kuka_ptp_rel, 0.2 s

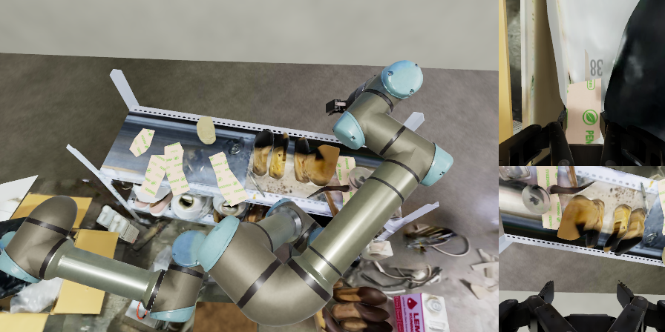R joints 45 -126 111 -96 -71 -41, 377 -274 948, 47 0 -88, 0 100 0, 88. L joints 164 -17 72 -145 -91 74, 76 943 235, 1 -1 -100, -1 100 -1, 49. Camera -174 44 1605, 48 -2 -88, -1 -100 2

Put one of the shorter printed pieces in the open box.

L: PTP_REL {A1 0.00, A2 -0.84, A3 0.48, A4 0.32, A5 0.01, A6 0.01}
L: GRIP(85.4)
